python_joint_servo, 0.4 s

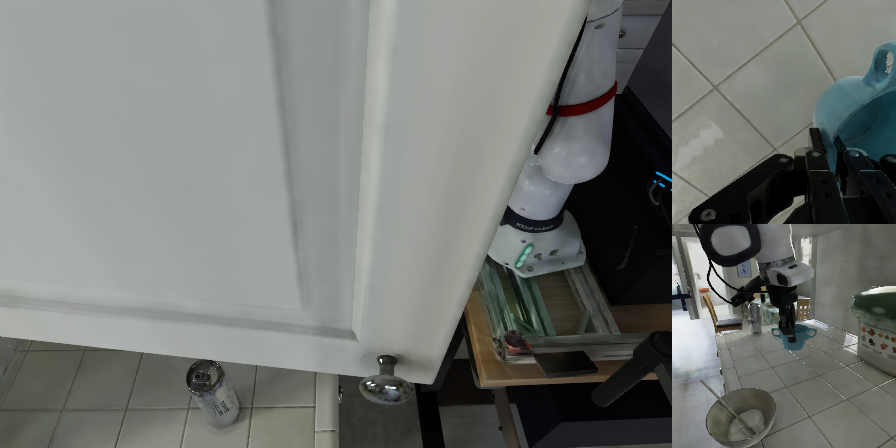R joints -17 17 10 -129 14 159 18, 594 -64 120, 24 10 -97, 59 78 23, 4. Camera 422 614 819, -3 -66 -75, -100 4 0
arm.servo_j([-0.301, 0.290, 0.175, -2.255, 0.239, 2.770, 0.307])
arm.gripper.move(0.004)

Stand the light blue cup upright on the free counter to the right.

arm.servo_j([-0.387, 0.278, 0.156, -2.267, 0.283, 2.765, 0.199])
arm.gripper.move(0.000)
